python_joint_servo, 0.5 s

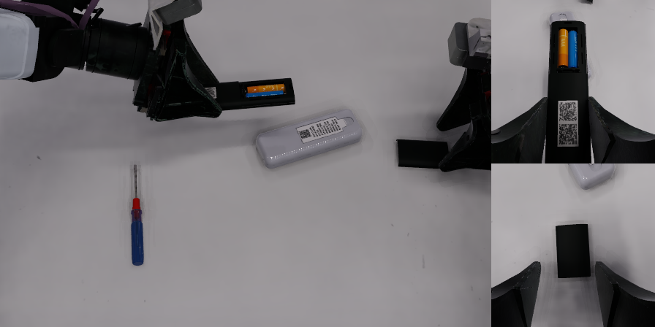R joints -10 109 64 -52 -55 -93, 317 -243 41, 8 81 -57, 99 -14 -6, 59. L joints -20 107 64 -2 62 34, 349 38 103, 3 -94 -34, -99 -7 12, 40. Camera -124 7 696, 53 -1 -85, -2 -100 0
right.servo_j([-0.176, 1.895, 1.118, -0.904, -0.957, -1.629])
right.gripper.move(0.059)
left.servo_j([-0.344, 1.870, 1.115, -0.029, 1.086, 0.597])
left.gripper.move(0.040)

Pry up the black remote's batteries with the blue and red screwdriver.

right.servo_j([-0.027, 1.584, 0.833, -0.328, -0.916, -1.000])
right.gripper.move(0.046)
left.servo_j([-0.342, 1.858, 1.176, 0.004, 1.158, 0.617])
left.gripper.move(0.000)
